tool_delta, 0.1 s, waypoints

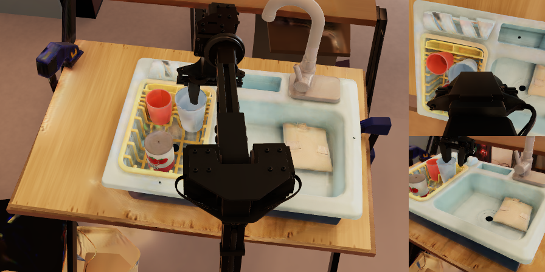R 4 611 509, -11 99 0, 99 11 3, 30. Camera 744, 0 82 58, 100 0 0

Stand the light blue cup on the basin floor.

R500500516499498501499
